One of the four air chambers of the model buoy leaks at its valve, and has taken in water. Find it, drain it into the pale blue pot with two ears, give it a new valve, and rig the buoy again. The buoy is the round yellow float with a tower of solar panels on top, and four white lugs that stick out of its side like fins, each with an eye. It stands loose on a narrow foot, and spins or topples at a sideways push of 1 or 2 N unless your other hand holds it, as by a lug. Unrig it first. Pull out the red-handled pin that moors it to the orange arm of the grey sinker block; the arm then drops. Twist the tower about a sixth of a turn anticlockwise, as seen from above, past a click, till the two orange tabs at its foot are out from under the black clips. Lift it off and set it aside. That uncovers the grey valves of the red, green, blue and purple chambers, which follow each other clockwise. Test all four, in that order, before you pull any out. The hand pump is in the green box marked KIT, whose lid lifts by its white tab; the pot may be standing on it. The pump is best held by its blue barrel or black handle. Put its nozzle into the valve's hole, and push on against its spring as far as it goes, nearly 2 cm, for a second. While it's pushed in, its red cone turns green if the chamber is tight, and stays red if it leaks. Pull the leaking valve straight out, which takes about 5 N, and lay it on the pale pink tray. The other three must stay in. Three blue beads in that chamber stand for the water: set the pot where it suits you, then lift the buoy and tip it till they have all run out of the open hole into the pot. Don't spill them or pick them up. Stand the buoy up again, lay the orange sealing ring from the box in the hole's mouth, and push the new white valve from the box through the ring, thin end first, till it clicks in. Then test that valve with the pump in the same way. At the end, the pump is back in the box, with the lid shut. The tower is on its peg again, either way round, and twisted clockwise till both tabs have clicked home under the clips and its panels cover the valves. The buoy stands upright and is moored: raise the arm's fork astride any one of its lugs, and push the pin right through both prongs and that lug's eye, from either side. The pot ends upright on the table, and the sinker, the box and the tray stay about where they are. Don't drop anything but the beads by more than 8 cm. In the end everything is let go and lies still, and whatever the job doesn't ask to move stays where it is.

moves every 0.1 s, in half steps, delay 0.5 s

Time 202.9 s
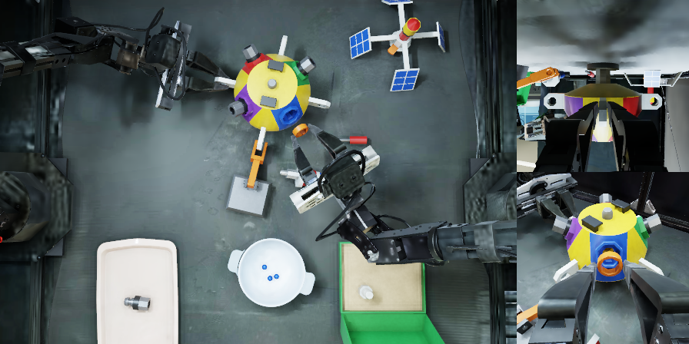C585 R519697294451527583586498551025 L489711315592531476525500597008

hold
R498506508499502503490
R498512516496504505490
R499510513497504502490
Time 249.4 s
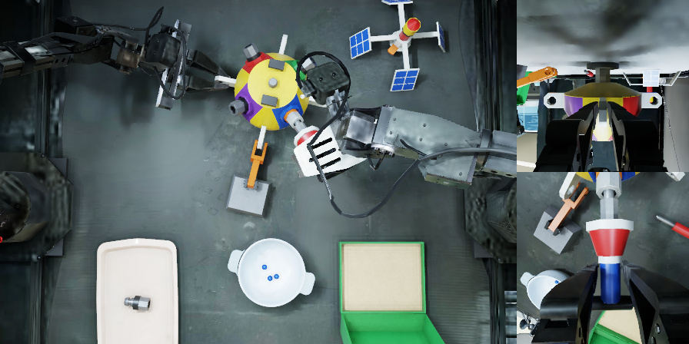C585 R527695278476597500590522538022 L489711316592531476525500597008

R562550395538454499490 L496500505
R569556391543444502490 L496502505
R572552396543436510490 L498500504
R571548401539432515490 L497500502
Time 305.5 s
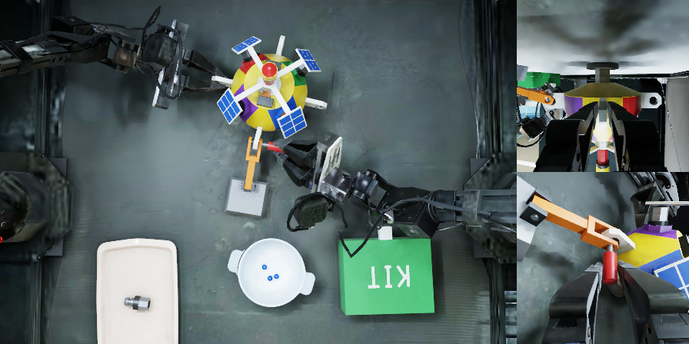C585 R505711287418533547507425566013 L487711316592531476526500597008

R492494496
R491490497
R492492498
R492492498
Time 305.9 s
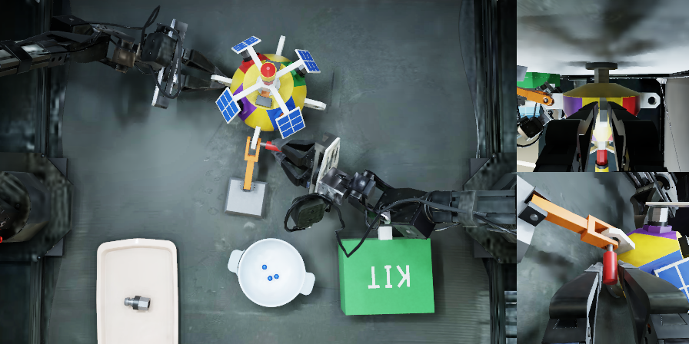C585 R504711288419533548508424564013 L487711316592531476525500597008

R491492497
R492492498
R492492498 L502498496
R492492496
R495494496501496502490
R499494498502494503490
R500494500503490505490
R502494499504488507490
R503496498507490503490
R504500499508494502490
R503500501507496500490
R498498501510498500490
R497500499511498498490
R494500499511500498490
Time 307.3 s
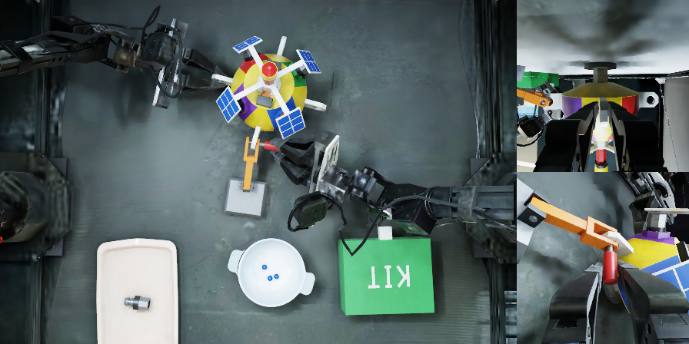C585 R503710288415529544506423563013 L487711316592531476525500597008

R494500502509500499490
R493500500509500499490
R494498499506500498490
R496500501
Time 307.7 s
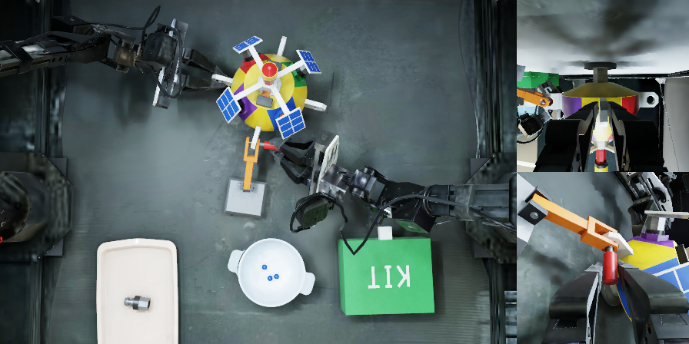C585 R503710288414527544505420559013 L487711316592531476525500597008

hold
hold
hold
hold
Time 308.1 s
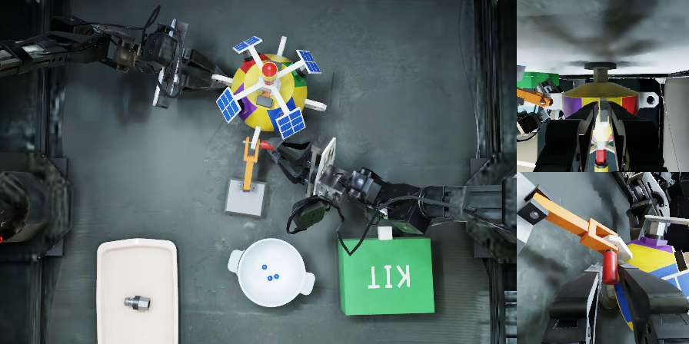C585 R502710288415526545504417556013 L487711316592531476525500597008

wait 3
R498500501
R498502501
R497504499501500502514
R499504498501500502508
R498502501500500500506
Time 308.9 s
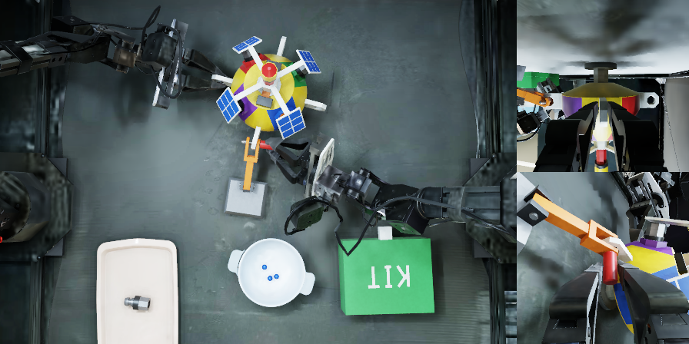C585 R501710288415526546504416555013 L487711316592531476525500597008

R499496506
R500496507
R501496509
R500496507
R502494503
R506494498
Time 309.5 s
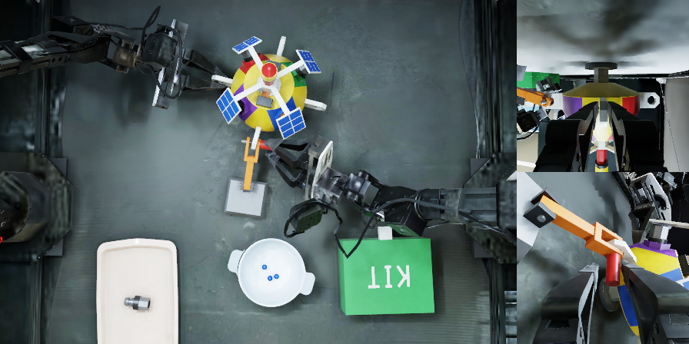C585 R501711287415526545503416554021 L487711316592531476525500597008

R513490494
R520486484
R532482476497500502500
R541480472492500503500
R553472471482500502505
R560466471473500504505
R565458475466500506509
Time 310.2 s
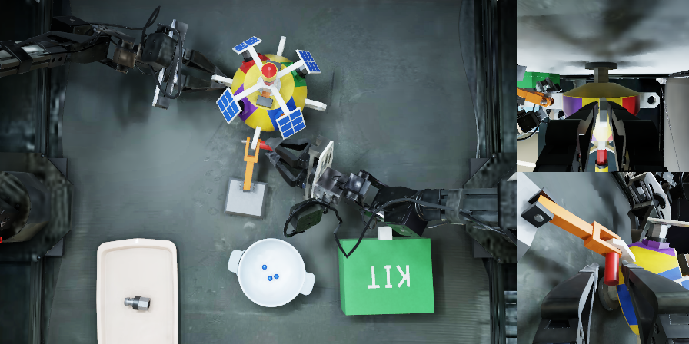C585 R502710287415526546504416555021 L487711316592531476525500597008

R567452481461500507507
R562450485462498504510
R557450491463500503507
R545462499472500502506
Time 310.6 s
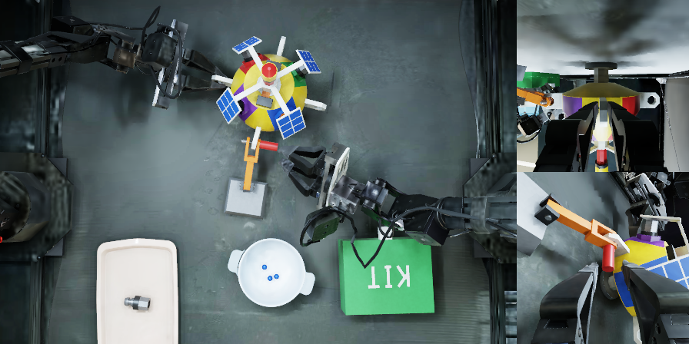C585 R509705282414528543506422562025 L487711316592531476525500597008

R533474499478500500500
R521490503489502498500
R513504501
R508510502
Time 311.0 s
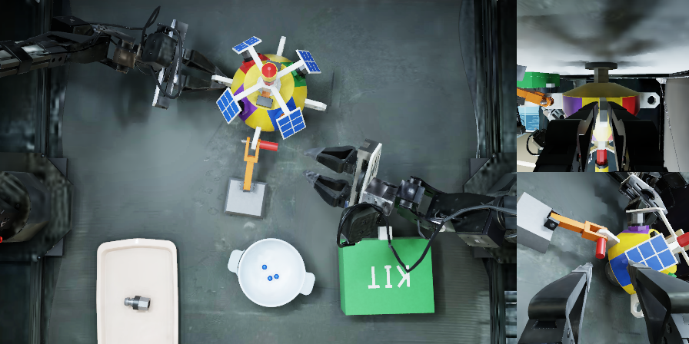C585 R519696278413534535508438578037 L487711316592531476525500597008

R506510501
R506508501
R506508501
R506508501
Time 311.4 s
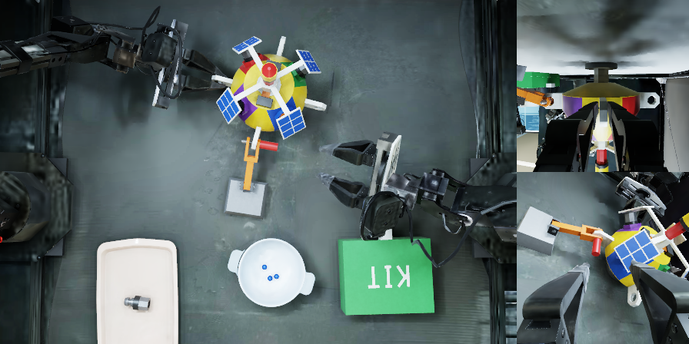C585 R523691278412536532509445583040 L487711316592531476525500597008

R503504501
R501504502
hold
hold
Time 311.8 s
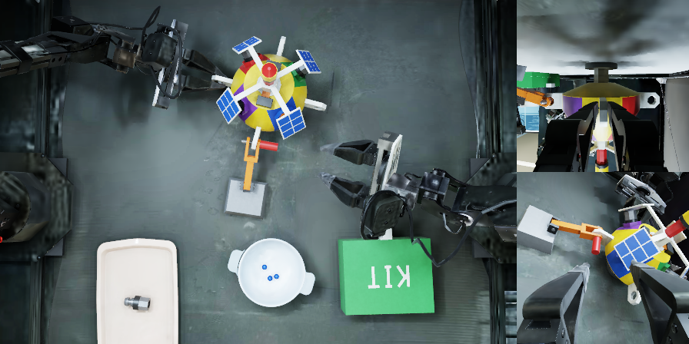C585 R523692278413536533508445583040 L487711316592531476525500597008

L500502500500500500523
L498502501500500500523
L498502501500500500517
L499500506
L499502506
L499502506
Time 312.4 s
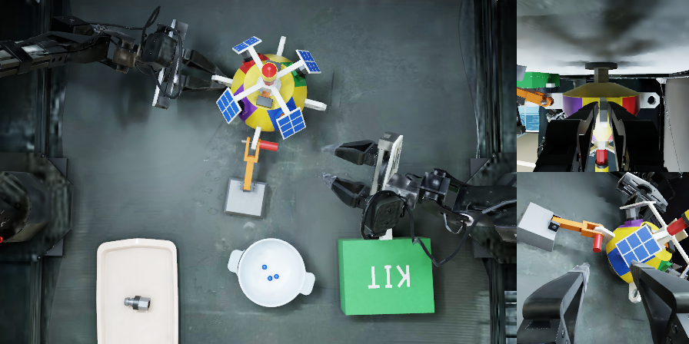C585 R523692278413537533508445583040 L487711316592531476525500597012

L499502506
L499502506
hold
L490498507
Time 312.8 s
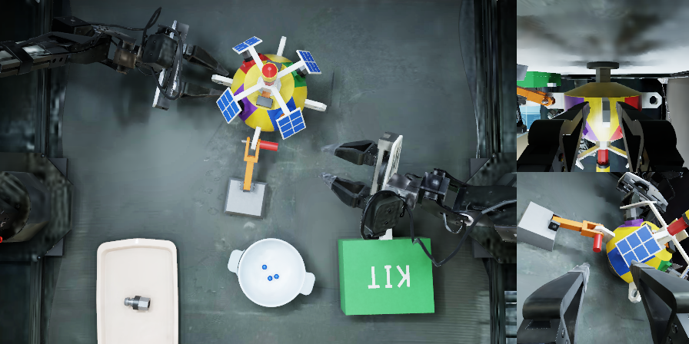C585 R523693279413537533508445583040 L487711315592531475526500597029

L481494508
L462490511
L451484514
L436476517500498500505
L430470514500498500505
L427448499500500500507
L426432487500500500505
L433426475
L438432472
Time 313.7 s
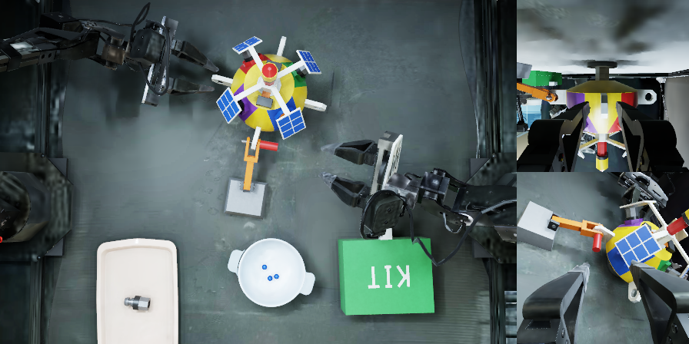C585 R523693279413537533508445583040 L480709318592531475526500597031

L452450472
L464466479
L479484487
L489494495
